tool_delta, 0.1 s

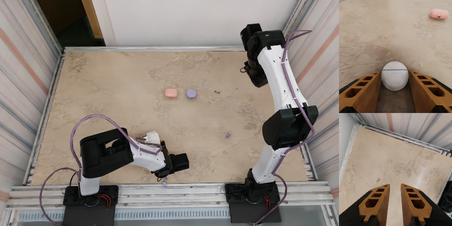R 333 701 542, 37 91 18, 35 5 -94, 19. L -73 937 373, -27 61 74, 94 1 34, 49. Camera 950, 0 87 50, 100 -1 0

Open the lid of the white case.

R500500500500500500500 L515503486499500500457
